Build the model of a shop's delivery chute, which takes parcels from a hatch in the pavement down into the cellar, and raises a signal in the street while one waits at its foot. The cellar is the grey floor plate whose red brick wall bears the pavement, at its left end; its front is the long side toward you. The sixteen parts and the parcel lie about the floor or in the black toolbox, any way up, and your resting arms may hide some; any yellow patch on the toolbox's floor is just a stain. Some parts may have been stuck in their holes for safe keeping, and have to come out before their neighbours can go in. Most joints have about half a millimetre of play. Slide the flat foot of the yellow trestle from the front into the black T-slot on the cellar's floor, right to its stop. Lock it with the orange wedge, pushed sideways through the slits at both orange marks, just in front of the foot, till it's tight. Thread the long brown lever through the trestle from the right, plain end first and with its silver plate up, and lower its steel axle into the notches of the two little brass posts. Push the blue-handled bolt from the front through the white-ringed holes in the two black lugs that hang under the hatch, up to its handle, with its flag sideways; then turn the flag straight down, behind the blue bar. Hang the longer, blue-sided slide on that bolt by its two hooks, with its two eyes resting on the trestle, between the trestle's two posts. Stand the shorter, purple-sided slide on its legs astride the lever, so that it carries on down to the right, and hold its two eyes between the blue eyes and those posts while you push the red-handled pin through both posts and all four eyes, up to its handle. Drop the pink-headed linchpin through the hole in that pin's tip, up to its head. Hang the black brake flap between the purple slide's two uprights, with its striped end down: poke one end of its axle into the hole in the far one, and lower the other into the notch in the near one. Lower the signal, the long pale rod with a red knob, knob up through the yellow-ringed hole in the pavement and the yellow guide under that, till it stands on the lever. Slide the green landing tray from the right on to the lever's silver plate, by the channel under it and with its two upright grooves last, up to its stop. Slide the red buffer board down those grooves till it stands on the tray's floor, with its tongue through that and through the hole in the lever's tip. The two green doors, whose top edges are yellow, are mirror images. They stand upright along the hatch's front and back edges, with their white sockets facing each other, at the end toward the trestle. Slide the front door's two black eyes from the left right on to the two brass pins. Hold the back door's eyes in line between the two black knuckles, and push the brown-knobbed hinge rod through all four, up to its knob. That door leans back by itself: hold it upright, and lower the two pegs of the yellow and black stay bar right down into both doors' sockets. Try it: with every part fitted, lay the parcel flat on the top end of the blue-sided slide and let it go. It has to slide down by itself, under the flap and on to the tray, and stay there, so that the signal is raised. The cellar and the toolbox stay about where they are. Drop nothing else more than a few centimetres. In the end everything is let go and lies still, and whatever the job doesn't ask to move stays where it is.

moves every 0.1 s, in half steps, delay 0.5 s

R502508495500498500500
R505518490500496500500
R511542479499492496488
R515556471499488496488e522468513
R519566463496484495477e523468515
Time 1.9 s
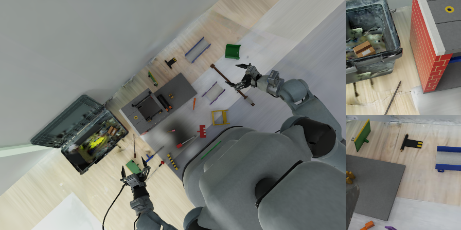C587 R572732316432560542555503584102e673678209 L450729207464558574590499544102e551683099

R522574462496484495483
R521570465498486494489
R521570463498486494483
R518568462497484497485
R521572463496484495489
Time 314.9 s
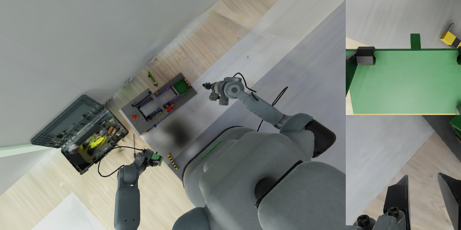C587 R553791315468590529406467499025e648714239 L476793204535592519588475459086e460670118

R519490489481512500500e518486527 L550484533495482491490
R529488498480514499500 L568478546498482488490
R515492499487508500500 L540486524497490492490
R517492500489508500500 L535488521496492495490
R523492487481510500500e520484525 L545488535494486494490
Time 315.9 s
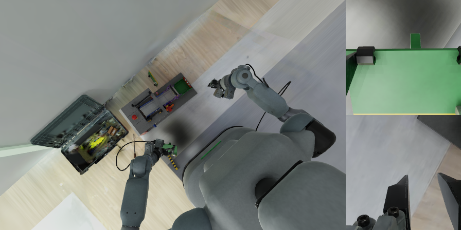C587 R560786309468595505409468527025e652711247 L498787220542588523591459488086e456673127

R533494486478512497500 L544496556490490497490
R529494481477512500500 L546498556490492497490
R521498494487508498500e531464533 L529498532492496496490e487504558
R524498496487508498500e537452544 L526500535492496496490e488504562
R528494483480510499500 L530504547489492498490
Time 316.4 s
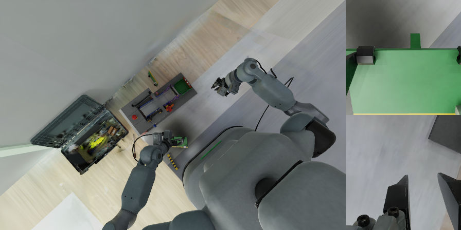C587 R565783305467594490414474543025e657706254 L512785233546586521588452504086e449675143

R530496478476512498500 L546498562490490495490
R521498493487508498500e524460532 L525498540495494498490
R521496494487508498500e532448542 L523500541493494498490e495496563
R530494483480510499500 L535500549489490498490e497496586
R531496480476512498500 L541498562489492498490
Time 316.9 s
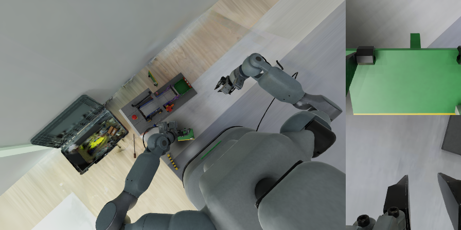C587 R569780301464590476418482554025e664698261 L522785244547587516586451514086e447679159

R523500492486508497500e518460527 L521502535493496498490
R519496495489508498500e522450537 L522502539493494498490
R527494482480510499500 L533500550490490497490e510492579
R530496478476512498500 L547496566490490495490e516490596
R523498492487508498500e513466523 L518502538494494500490
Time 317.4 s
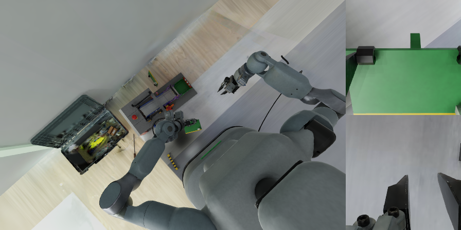C587 R574778296461585464423491564025e668691266 L531784256549586512583450525086e449682177

R521496493485508499500e515456529 L520504537493494498490
R528494483480508499500 L529502540489492498490e522498560
R530498483480510499500 L537498550490492497490e526496567
R520498491487508498500e508470516 L517502536496494499490
R516496492487508498500e508466523 L511504526496496499490
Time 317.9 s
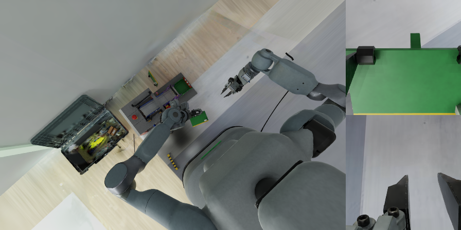C587 R577775294457579457429500571025e671684270 L539784267550586509579450534086e452683193

R521496488485508499500 L516502522495496498490
R521500486485508499500 L519498523495496498490
R516500492489508498500e505478513 L513500519
R511498496491506499500e503472520 L512498517497498499490
R514502493493504498500 L510498511
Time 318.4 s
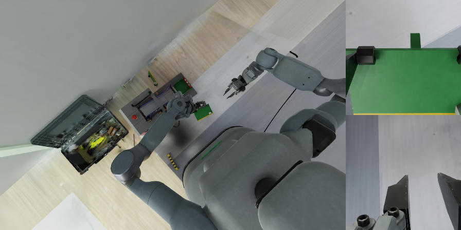C587 R580773291453572449435510575025e673677274 L545785275551586506576451543086e457684204

R511502490490508497500 L510498511497498499490
R509498490486512497500 L510500509
R509498490484514497500e503482509 L510498511499498496490
R508500493487514498500e502478512 L510498509497496497490
R512504493492506496500 L506498506
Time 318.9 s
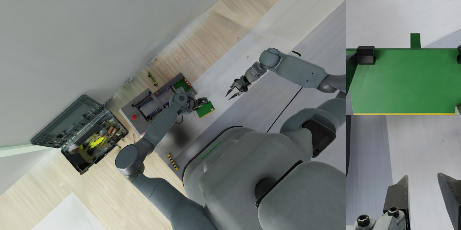C587 R583772288449566445439518578025e674672277 L549785279552585504575452545086e460684209

R509504495 L506498504
R506502500
R504502501 L504498501
R504500501 L504498499
R504500501 L504498499
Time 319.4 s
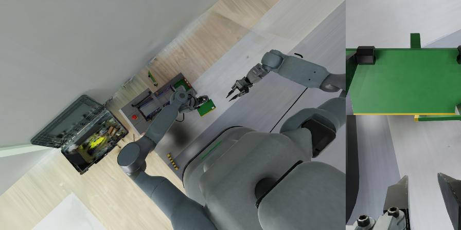C587 R583771286444561444448527581025e675670278 L550785281553585504574452548086e462685211

L504498499
L504498501
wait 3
R496500495491512499500
R492500490482526496500
R493504486476532494500
R491504486478532493500
R489504487478532493500e510498480
R488502483478532493500e511498477
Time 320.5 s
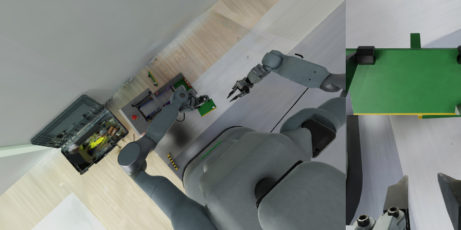C587 R583771286443560444450529582025e675670277 L551785282553585504573452548086e462685211

R489504481476532494500
R486502479476532494500
R486504484478532493500
R486502484478532493500 Le502510493
R486502484478532493500 Le502510493
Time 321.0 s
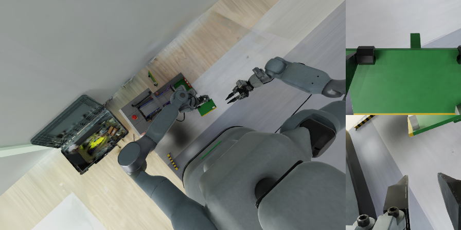C587 R581771283431553451477549584025e678671271 L551785282553585504573452548086e462685211

R486500484479532495500
R486500484477532496500 L495502498
R488500483476532494500 L495502498
R486500484478532493500
R485500482478530493500
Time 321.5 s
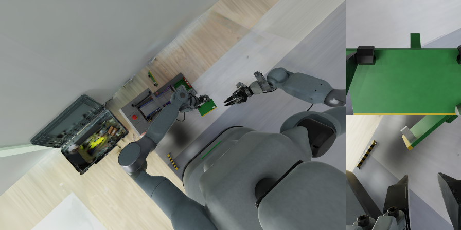C587 R577772280421549462505566575025e680672262 L551784282553584504573452548086e462686211

R485500482479530495500
R484498486479532495500
R486498484476532494500
R486498484476532494500
R484498485479532495500
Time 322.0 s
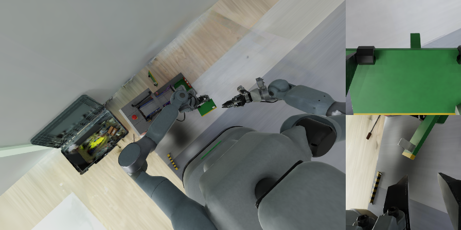C587 R574773276415548476529579555025e682672249 L551785282553585504573452548086e462686210

R484500485479532495500e502488463
R480502486482526496500e503488484
R479506482485518495500
R483502487490512497500
R483500489494508500500e502498506
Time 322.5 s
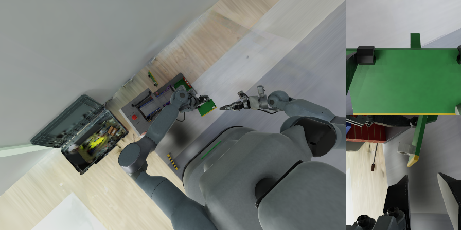C587 R571773273413549492546585527025e682673235 L551785282553585504573452548086e462686210

R485504495496506499500e504496518
R486506490495504498500
R487502494
R484502497498502501500
R485504499
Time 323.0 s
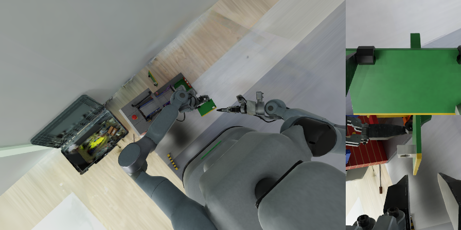C587 R567774272414552502552585509025e682672229 L551785282553585504573452548086e462686210

R487502500e500502519
R493502498e503498520
R497502497
R499502498
hold
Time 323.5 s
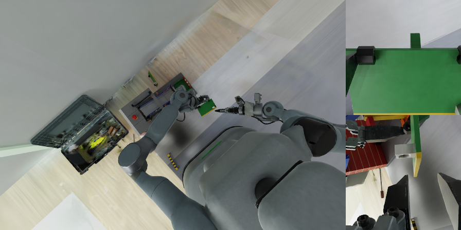C587 R565776271415553502553585505025e682673231 L551785282553585504573452548086e462686210

hold
hold
hold
R492504501
R485508501
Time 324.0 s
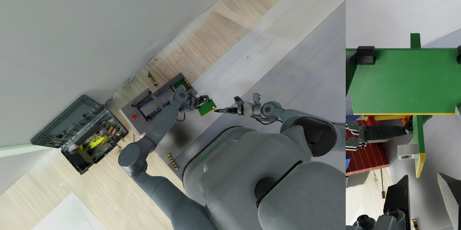C587 R564776271415553502553585505025e682674233 L551785282553585504573452548086e462686210

R473514501499502503500
R468520501
R477514500e490520514
R481512500e493516517
R480514499
R478512499
R487508498
R489506500
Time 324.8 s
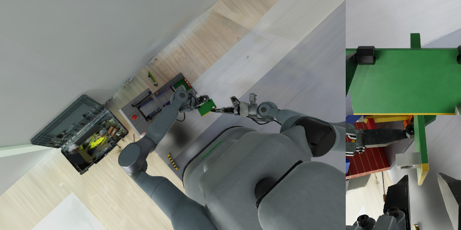C587 R559779271414552503552586504025e680678233 L551785282553585504573452548086e462686210

R491508499
R487508498
R489508498e496510512
R491504499e498504513
R493504498
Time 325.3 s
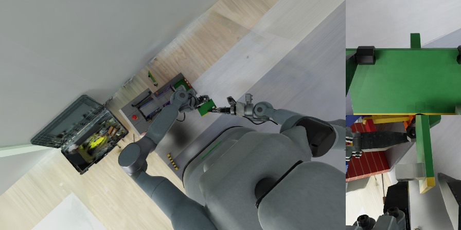C587 R555781271415552502552585504025e678682235 L551785282553585504573452548086e462686210

R493506498
R494504500
R497502499
hold
hold
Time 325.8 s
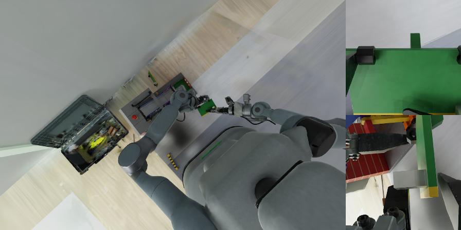C587 R553782271414552502552585504025e677683237 L551785282553585504573452548086e462686210

R499502498498500501474
R499502498498500501474
R497500499500500500484
hold
hold
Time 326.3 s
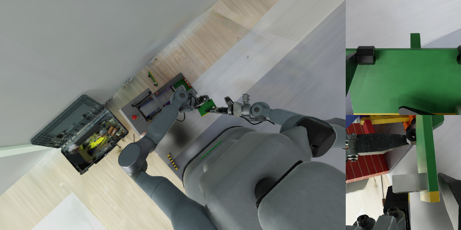C587 R552783271414552502552585504025e677684237 L551785282553585504573452548086e462686210

hold
hold
hold
hold
hold
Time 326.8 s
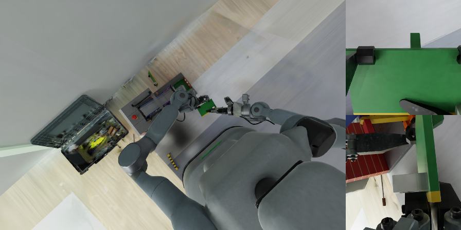C587 R552783271415552502552585504004e677684237 L551785281553585504573452548086e462686210

L501498502502500499516
L501498502502500499516
L500498500500500500515
L500500500500500500505
hold
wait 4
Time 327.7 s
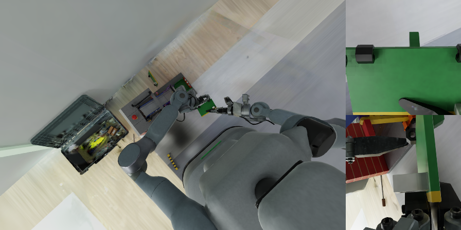C587 R552783271415552502552585504004e677684237 L551784281553585504573452548101e462686210

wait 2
L498496501
L496492499
L485476499
L476464498
L463452497503502503500
R497498499497500499496 L454446491505502502500
L466460493e475482471
R491492499495498498496 L464464489507502502500e474484465
R487488498492500496496 L460460483511504500500
R482482502493500498496 L449456482511504500500
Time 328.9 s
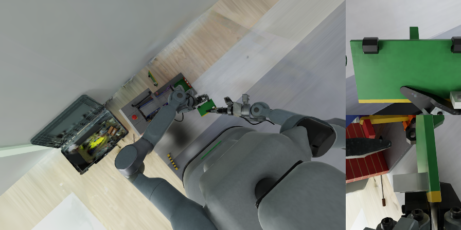C587 R552783271415552502552585503004e677684237 L545777280553585505574452547101e457682206

R476478498488500496496e501500527 L449458482511504502500
R469474496483500493496e500502536 L446460479513504502500
R462468490483498495496 L442460476513504502500
R459466485479498495496 L442462476514504503500e467448444
R457464486476498494496e490512544 L444462475516504503500e469444443
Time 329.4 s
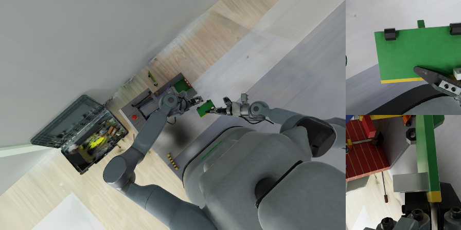C587 R550781269415553499553584498004e677685238 L535769277552585509575449543101e450677197

R452460490478498493496e488512555 L441466472514504503500
R471476496488498496496 L465480481507502502500
R470474494488498496496 L467480484510502503500
R468474488480498492496 L452474479516502503500e485452448
R452460490477498496496e477522549 L435470473516500503500e484440433
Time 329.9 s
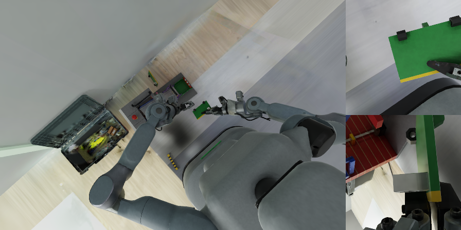C587 R542774267419557488559579482004e675686244 L520759272551584518577446534101e443668182

R454462489476498494496e473524550 L436472470517500505500
R455466488478498491496 L439474471517498507500
R454462489478500493496 L440476470519498506500
R454462489476500494496 L440474475521498505500e507462425
R454462489476498494496 L437478474518496504500e512460428
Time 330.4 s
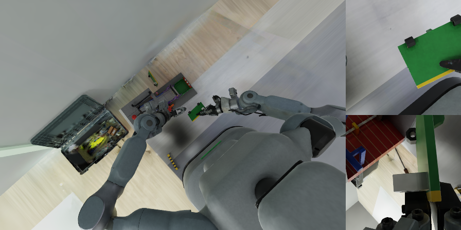C587 R533767264422558477563571468004e671691253 L507753267549583527579444526101e439659167

R454464491478498493496 L435480473519496506500
R472482499488500496496e462538490 L460488485512496504500
R471482498487500494496e458544479 L463488481511496502500
R464478494480502490496 L452482479517496505500
R450466497476504494496 L432482471519494506500
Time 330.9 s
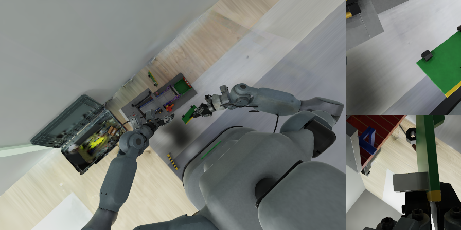C587 R521757259428557461569555453004e662700260 L489746260544578544582445517101e441650146

R470482498488502496496e449542472 L464490483511496502500
R463488497487502494496e434552458 L459492481511496502500
R445482496480506490496 L448484479517496505500
R438478499480508492496 L435488473515494507500
R435484498482508492496e414540480 L452490479514496503500
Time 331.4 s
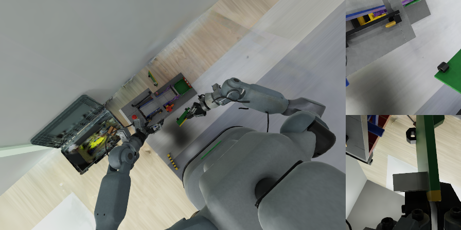C587 R513751257430554453571544445004e651709260 L478742255540573555584446511101e445646133

R431492493481508488496e406540475 L460492483511496502500
R423488498481512490496 L460494483510496503500
R454494502491506493496 L477496489507498502500
R456498497491506493496 L485500493
R442500498488510490496 L490498495503498501500
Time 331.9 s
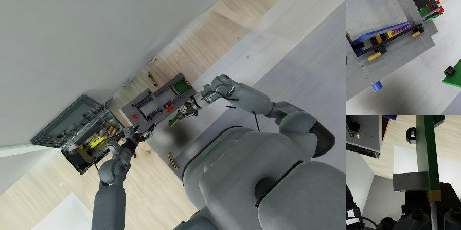C587 R501748255432552448571529437004e635719257 L466738251536567566585448506101e450644123

R425496493483510489496 L483498493503498503500
R451498499491506493496 L490498495
R458504500494506494496 L497502497
R458508500491508493496 L500502500
R454504497489506493496
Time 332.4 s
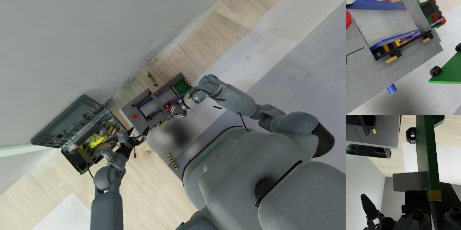C587 R486746254432551448567515428004e618724254 L460737248533563570586449505101e453643119

R470506500494504494496
R478510504496504495496
R480514503e487498511
R482514502497502497496e488498513
R486512503
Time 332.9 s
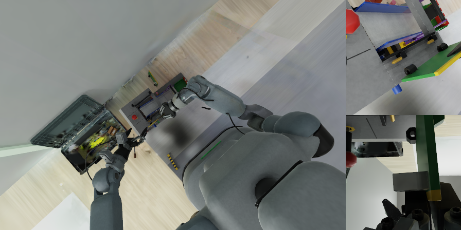C587 R474746254432550447563505423004e607726255 L459736248533563570586450505101e453642119

R493512505
R495512504
R497514503
R497510503
R499506503
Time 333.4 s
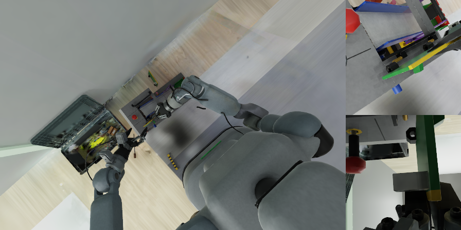C587 R470748255432551447561501421004e602726256 L459737248533563570586450505101e453642119

R499506503
R499506503
R499504503
R499504503
R499504503
